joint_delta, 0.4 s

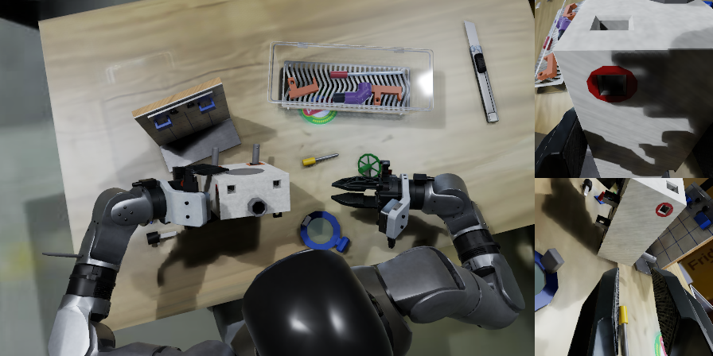R joints 25 -34 -13 -4 10 -61 55, 154 -139 90, 51 85 -13, 66 -29 70, 20. L joints -60 63 -61 1 -35 -19 -60, 236 25 107, -17 -84 -52, -85 39 -36, 60. Camera 100 19 931, 15 -8 -99, -46 -89 0

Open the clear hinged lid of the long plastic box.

R500500500500500500500501 L510422505619353552394459
